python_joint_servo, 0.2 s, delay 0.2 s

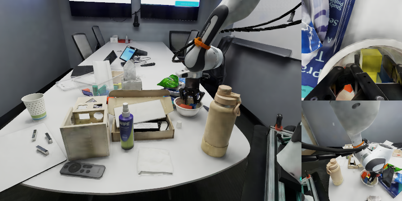R joints -29 27 4 -132 -3 156 -114, 457 -212 29, -5 3 -100, -100 0 5, 44. Camera 189 562 449, 51 -74 -45, -82 -58 2
arm.servo_j([-0.509, 0.472, 0.067, -2.299, -0.054, 2.716, -1.982])
arm.gripper.move(0.044)

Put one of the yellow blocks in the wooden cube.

arm.servo_j([-0.497, 0.468, 0.052, -2.312, -0.083, 2.747, -1.948])
arm.gripper.move(0.004)
